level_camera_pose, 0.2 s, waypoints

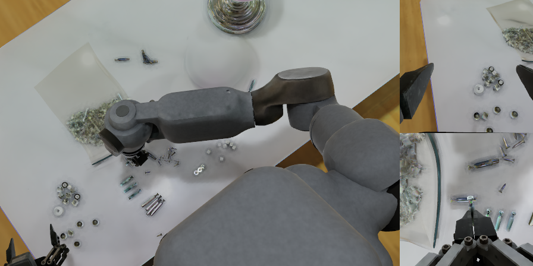R -175 1368 155, -11 99 -13, 74 0 -68, 5. L -370 1225 -25, -28 57 77, 94 -1 34, 88. Camera 1420, 0 99 16, 100 0 0
R456842289489599487574500432005 L407806244472557577594499534088

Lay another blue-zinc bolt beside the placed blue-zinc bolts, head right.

R452844285488598487570499429000
